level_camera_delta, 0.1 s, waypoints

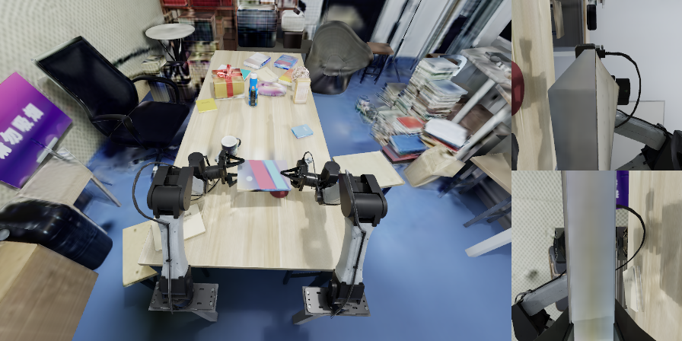R 134 669 536, -97 0 22, -1 100 -2, 18. L -41 664 557, 98 0 18, 0 -100 2, 97. Camera 802, 2 77 64, 100 -3 0

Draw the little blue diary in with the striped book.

R500495500502501500482 L461499514502489501501
